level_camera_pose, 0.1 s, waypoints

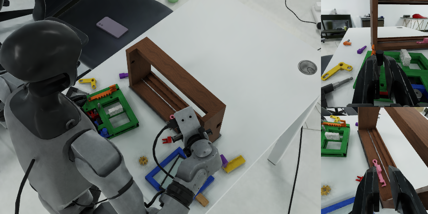R 60 904 546, -26 46 85, 90 -19 38, 16. L -231 978 667, 83 -6 55, 56 0 -83, 10. Camera 1054, 0 84 55, 100 0 0
R515726386474546585590481538016 L442745417583494555556500417010

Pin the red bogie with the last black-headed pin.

L442746415584497554554500416000
